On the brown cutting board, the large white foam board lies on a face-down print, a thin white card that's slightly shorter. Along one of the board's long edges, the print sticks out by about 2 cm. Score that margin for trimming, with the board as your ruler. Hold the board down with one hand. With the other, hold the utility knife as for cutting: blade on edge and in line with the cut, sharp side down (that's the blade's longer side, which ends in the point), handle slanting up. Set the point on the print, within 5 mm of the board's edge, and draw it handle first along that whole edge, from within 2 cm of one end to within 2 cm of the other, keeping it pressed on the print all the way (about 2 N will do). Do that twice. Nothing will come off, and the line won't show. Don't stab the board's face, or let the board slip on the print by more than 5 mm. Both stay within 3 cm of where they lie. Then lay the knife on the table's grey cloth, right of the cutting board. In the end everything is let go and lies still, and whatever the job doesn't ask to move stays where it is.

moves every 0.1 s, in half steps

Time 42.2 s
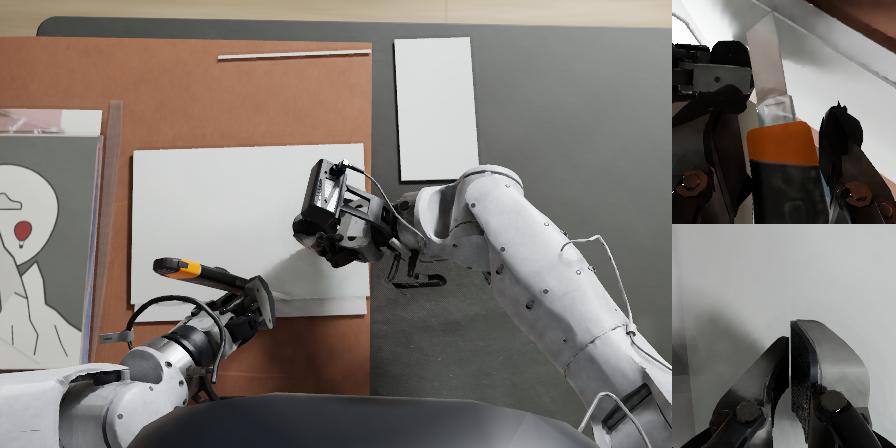C578 R482758299411546503520532593000e573691238 L475752284549568555419559500033e380662235

R521538484495500491500 L491502500
R521538484495500491500 L488502500
R521538484496500489500 L487502498
R521538484496498489500 L487502498
R521538484496498489500 L488502500
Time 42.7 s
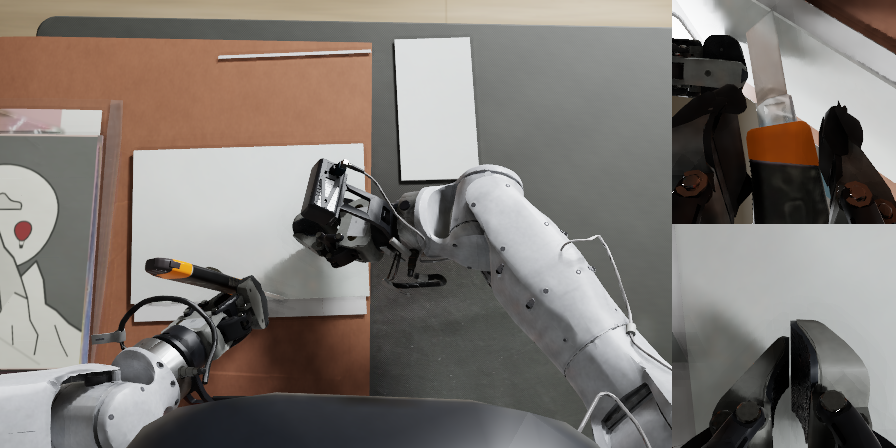C578 R482758299411546503520532593000e572691238 L473752284549568555419558500033e379661234

R521538484497500490500 L488502500
R521538484497500490500 L487502498
R521538484496500489500 L487502498
R521538484496500489500 L487502498
R521538484497500490500 L487500498
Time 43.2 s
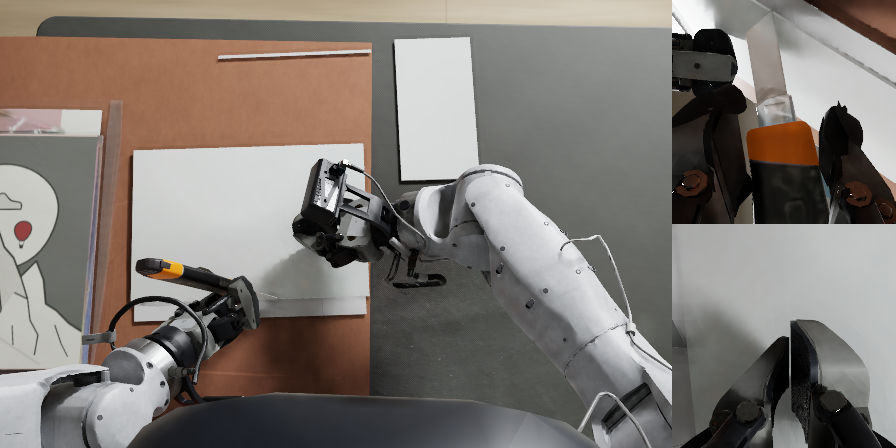C578 R482758299411546503520532593000e572691238 L470752283548568555419558500033e378659233

R523538483497500490500 L487500498
R523538483497500490500 L488502500
R521538484496500489500 L490502499
R521538484496500489500 L490500499
R523538483494500489500 L488500500
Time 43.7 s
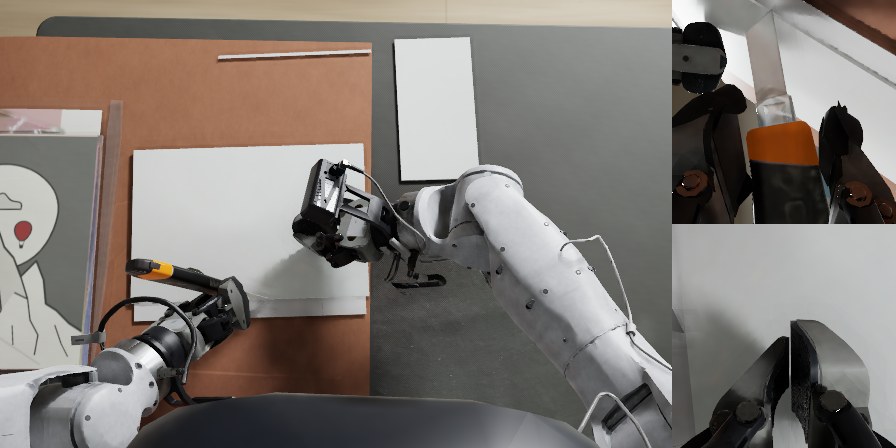C578 R482758299411546503520532593000e572691238 L467752283548568555419558500033e376658232

R523538483495500491500 L488502500
R523538483497498490500 L490502499
R521538484496498489500 L488500500
R521538484496500489500 L488500500
R522538486496500489500 L488502500e497488506
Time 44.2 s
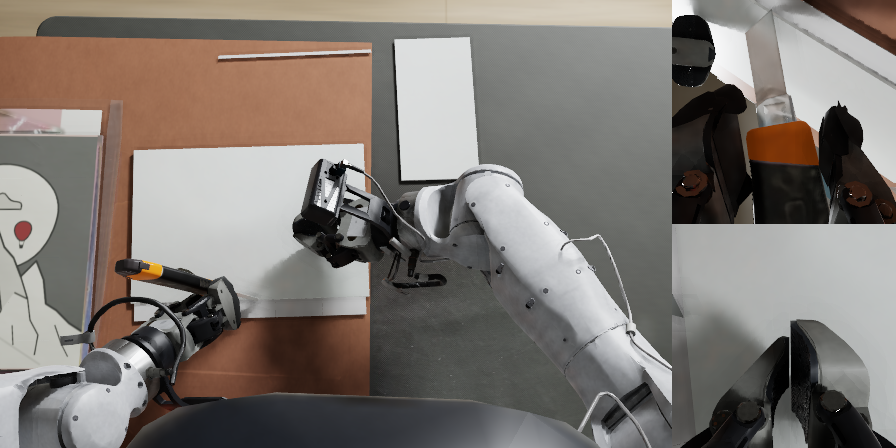C578 R482758299411546503520532593000e572691238 L464752283548568555419558500033e375656232

R522538486497500490500 L490502499e497488506
R521538484497500490500 L488500500
R521538484497500490500 L488500500
R522538486496500489500 L488502500
R522538486494500489500 L490502499
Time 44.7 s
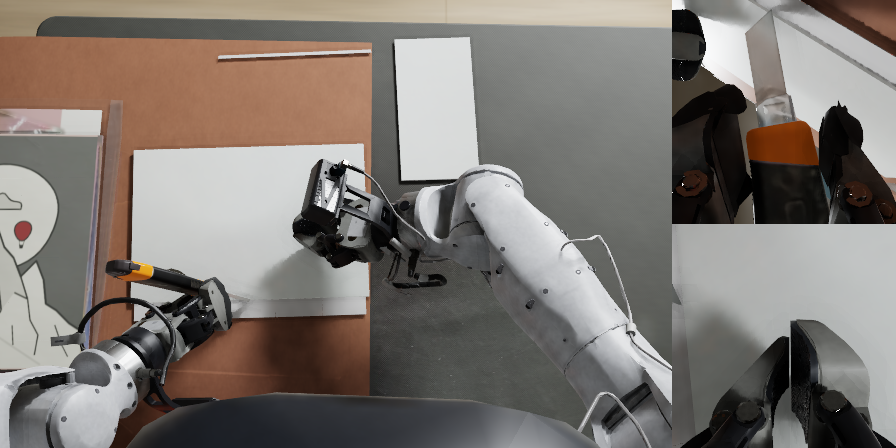C578 R482758299411546503519532593000e572691238 L462752283548568555419558500033e374654232

R521538484494500489500 L488502500
R521538484497500490500 L488500500
R521538484497500490500 L488502500
R521538484496500489500 L488502500
R521538484496500489500 L488502500
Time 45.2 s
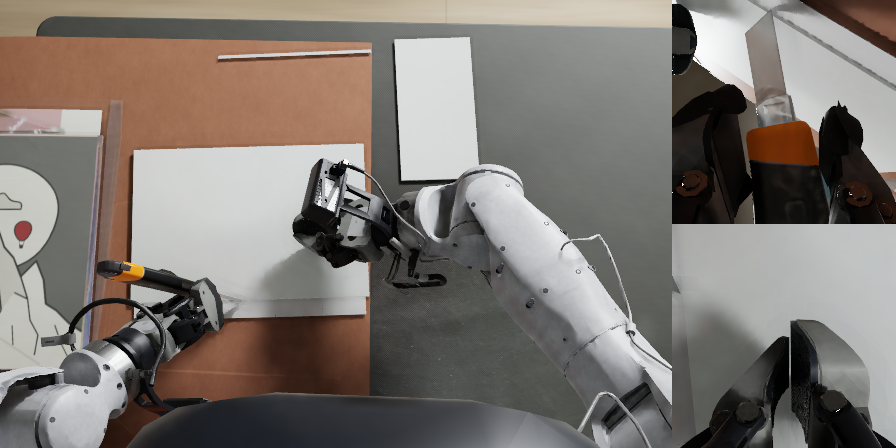C578 R482758299411546503520532593000e572691238 L459752283549568555419558500033e373653231

R521538484497500490500 L488500500
R521538484497500490500 L488500500
R521538484497500490500 L488502500
R522538486496500489500 L488502500
R522538486496500489500 L488502500
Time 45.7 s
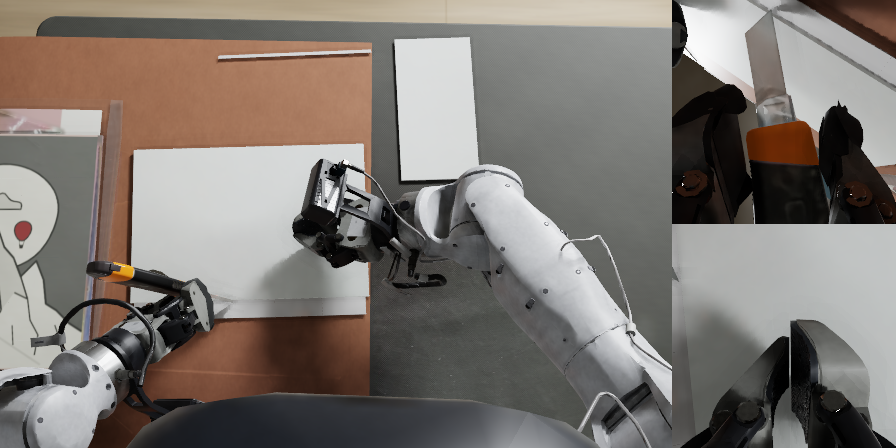C578 R482758299411546503520532593000e572691238 L456752283549568555419558500033e372652230

R521538484496500489500 L488500500
R521538484496500489500 L488502500e498488505
R521538484497500490500 L488502500e499488507
R522538486497500490500 L489500501
R522538486497500490500 L488502502
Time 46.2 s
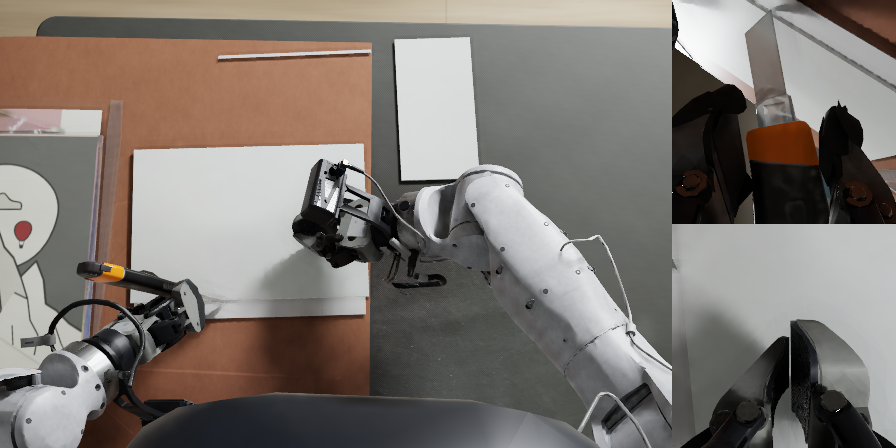C578 R482758299411546503520532593000e572691238 L454752283549568555419558500033e372650230

R521538484494500489500 L487502501
R521538484494500489500 L487502501
R522538486496500489500 L488502500
R522538486497500490500 L491502500
R521538484497500490500 L494502501
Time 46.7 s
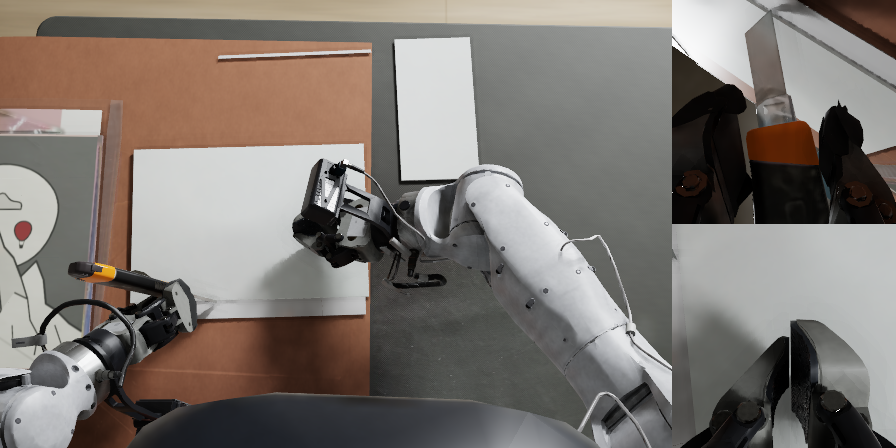C578 R482758299411546503520532593000e572691238 L452752283549568555419558500033e371649229

R521538484496500489500
R522538486496500489500
R522538486497500490500
R521538484497500490500
R522538486497500490500
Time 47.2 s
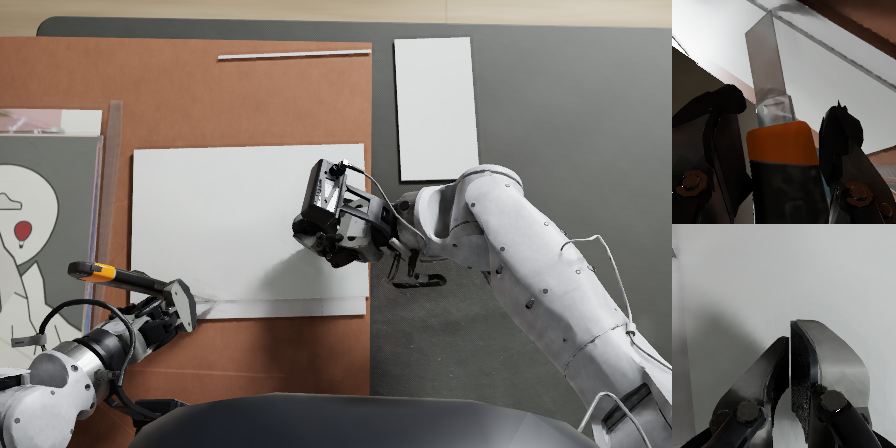C578 R482758299411546503519532593000e572691238 L452752283549568555419559500033e371649229

R522538486496500489500
R522538486496500489500
R522538486496500489500 L496500500
R522538486496500489500 L494500501
R521538484496500489500 L493502499
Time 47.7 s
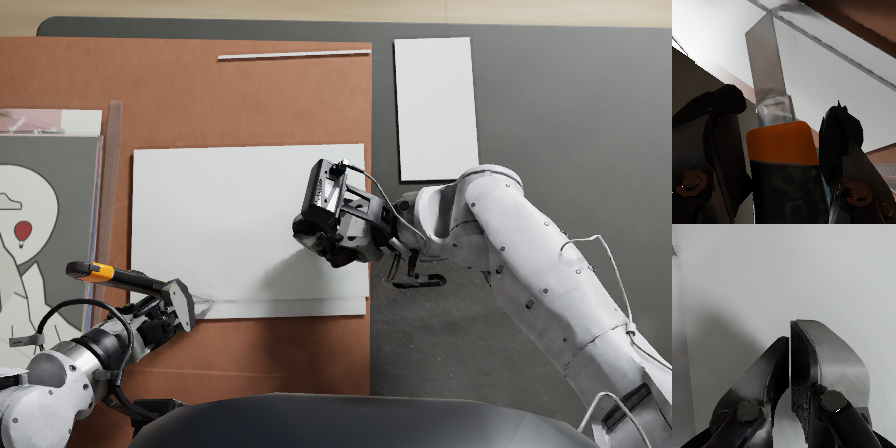C578 R482758299411546503520532593000e572691238 L451752283549568555419558500034e371649229

R521538484497500490500 L491502500
R522538486497500490500 L488500500
R522538486497500490500 L488500500
R524538485494500489500 L488502500
R524538485494500489500 L488502500
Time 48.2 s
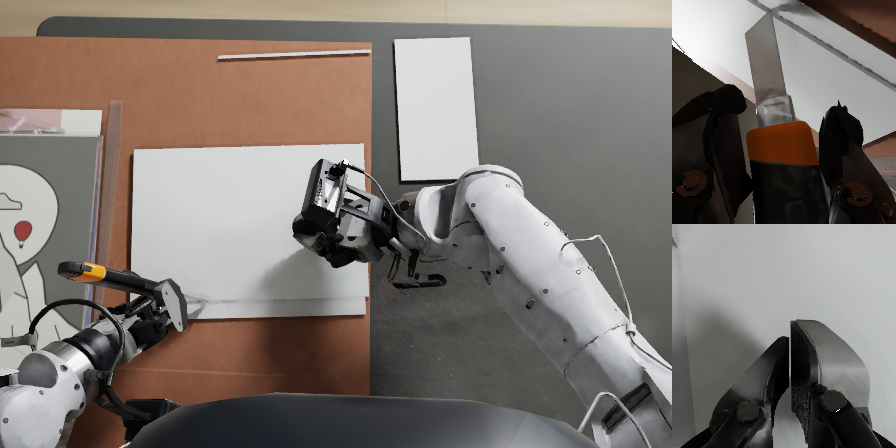C578 R482758299411546503520532593000e572691238 L449752283549568555419558500034e370648228

R521538484496500489500 L488500500
R521538484496500489500 L488500500
R522538486497500490500 L488502500
R522538486497500490500 L488502500
R522538486497500490500 L488500500
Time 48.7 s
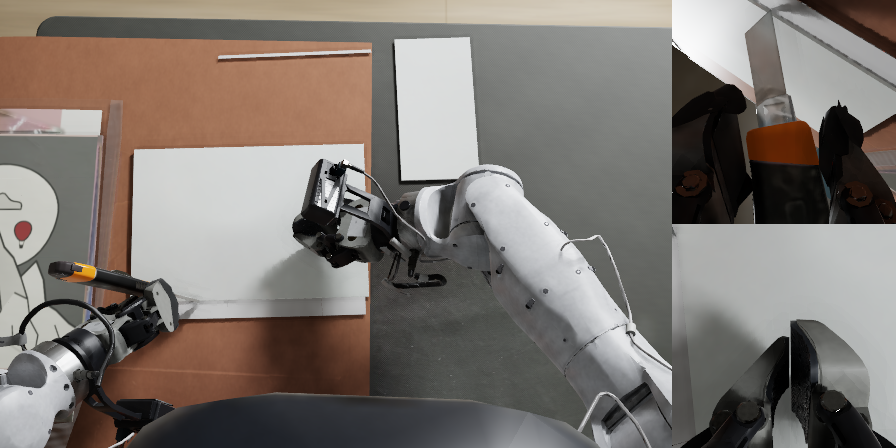C578 R482758299411546503519532593000e572691238 L446752283549568555419558500034e369646227

R522538486496500489500 L487500501e498490505
R522538486496500489500 L488502500e499490507
R522538486496500489500 L488502500
R521538484496500489500 L488502500
R521538484497500490500 L488500500
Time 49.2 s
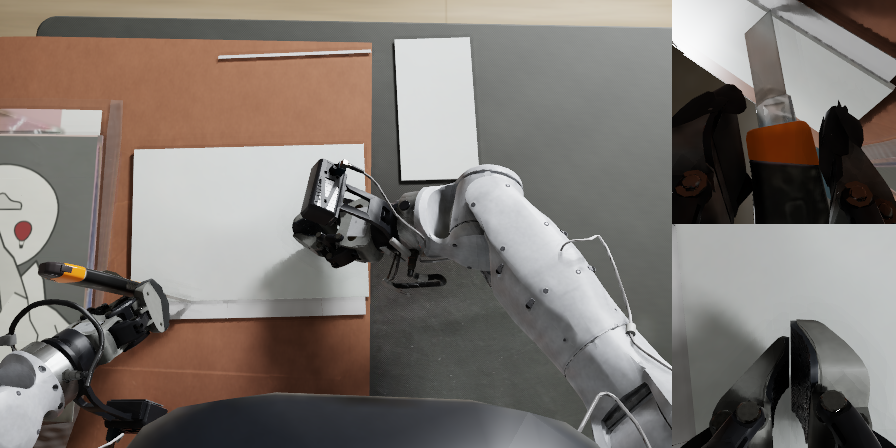C578 R482758299411546503520532593000e572691238 L443752283549568555419558500034e369645227

R522538486497500490500 L488500500
R522538486497500490500 L488502500
R522538486496500489500 L488502500
R522538486496500489500 L488502500
R522538486496500489500 L487502498
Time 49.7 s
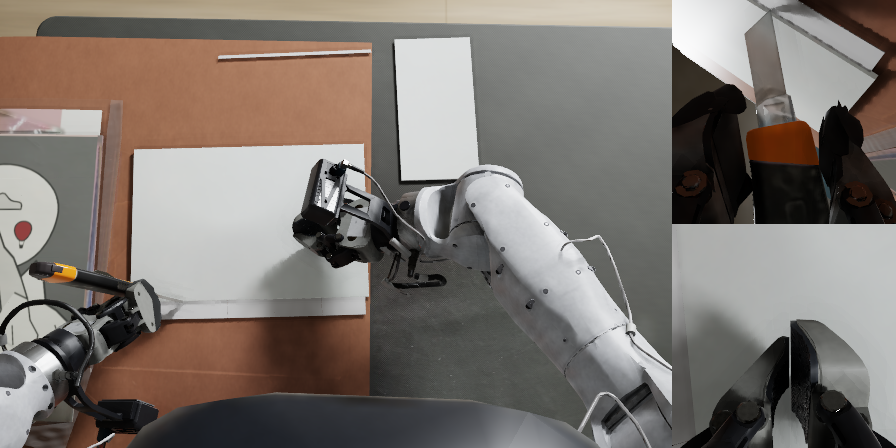C578 R482758299411546503520532593000e572691238 L441752283549568555419559500034e368644226

R522538486496500489500 L486502499
R521538484496500489500 L486502499
R521538484496500489500 L488500500
R522538486497500490500 L488502500
R522538486497500490500 L488502500
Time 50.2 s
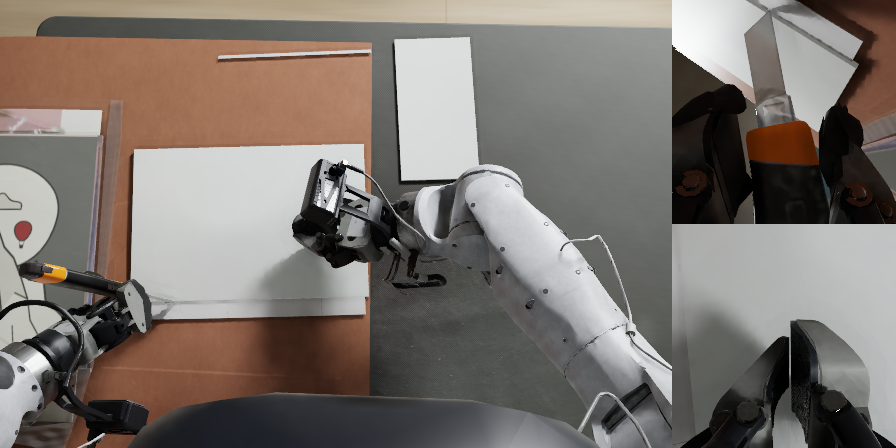C578 R482758299411546503520532593000e572691238 L438752283549568555419559500034e368643225

R522538486495500491500 L488502500
R522538486494500489500 L486502499
R522538486496500489500 L486502499
R521538484496500489500 L487500498e500490504
R521538484496500489500 L488500500e499490507
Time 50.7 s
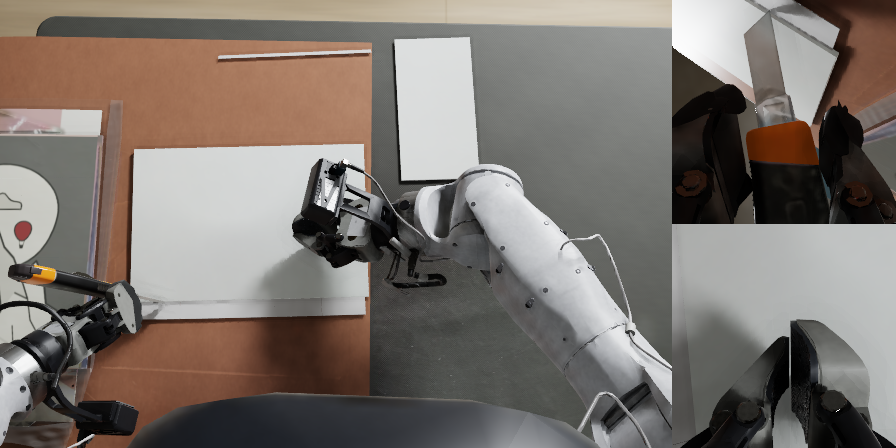C578 R482758299411546503520532593000e572691238 L435752282548568555419558500034e367642225

R522538486497500490500 L488502500
R524538485497500490500 L491502500
R524538485497500490500 L488502500
R522538486496500489500 L487500501
R522538486496500489500 L486500499
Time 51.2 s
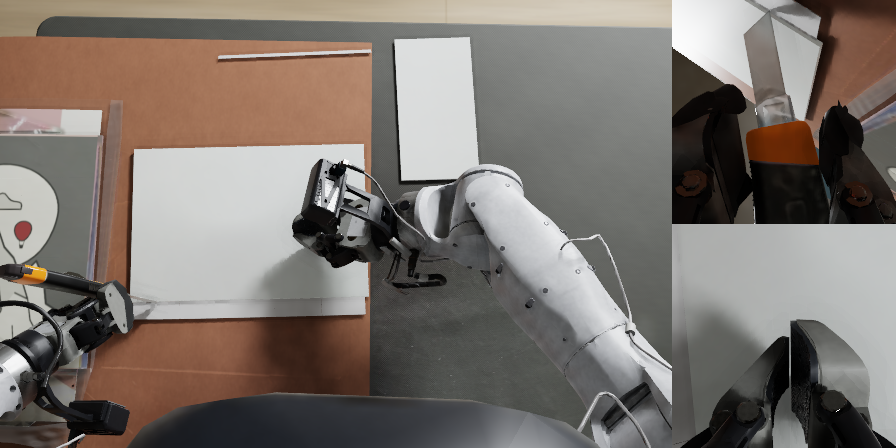C578 R482758299411546503519532593000e572691238 L432752282548568555419558500034e367641224

R522538486496500489500 L488502500
R522538486496500489500 L490502499
R522538486497500490500 L488500500
R523538483497500490500 L487500498
R522538486496500489500 L488502500
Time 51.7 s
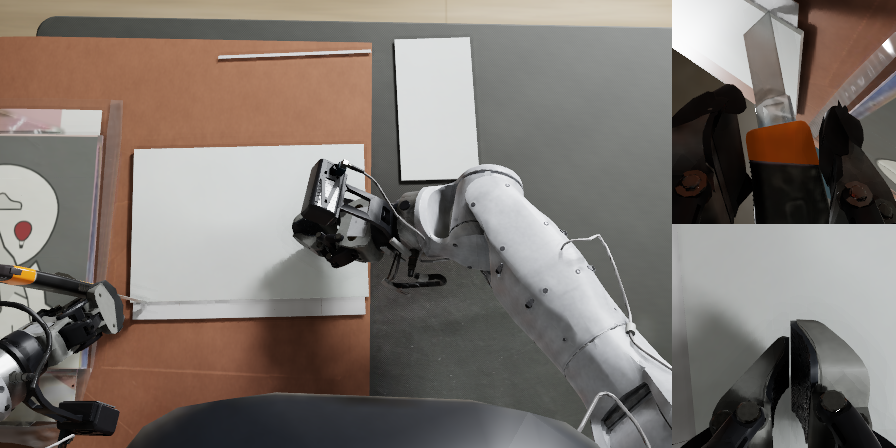C578 R482758299411546503519532593000e572691238 L430752282548568555419558500034e367640223

R522538486496500489500 L490502499
R522538486496500489500 L490502499
R522538486496500489500 L490502499
R521538484496500489500 L493502499
R523538483497500490500 L497500499
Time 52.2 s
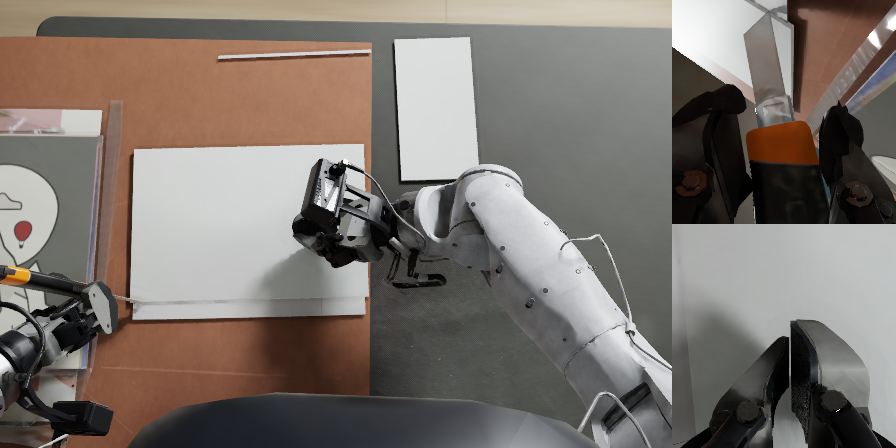C578 R482758299411546503520532593000e572691238 L428752282549568555419559500034e366639223

R524538485497500490500 L497500499
R522538486497500490500
R521538484496500489500
R522538486496500489500
R522538486496500489500
